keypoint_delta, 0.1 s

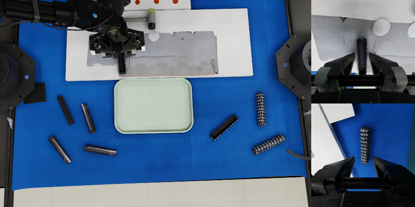R 193 873 537, 0 100 -1, 21 1 98, 42. L -107 889 322, 0 100 -1, 100 0 9, 31. Camera 925, 0 98 19, 100 0 0

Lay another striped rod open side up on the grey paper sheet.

R509519501501500492504501501 L499499502504500500495500499
